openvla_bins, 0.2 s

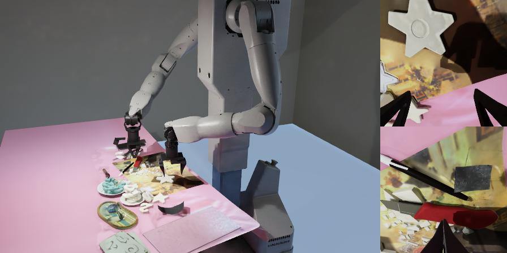R -294 156 1938, 0 94 33, -12 -33 94, 0. L -82 220 1738, 3 93 35, 99 -8 14, 79. Base. Head 0 66. Camera 878, 0 -94 -34

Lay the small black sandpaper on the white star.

124 125 131 127 125 124 116 126 120 113 129 126 133 227 128 128 128 128 128
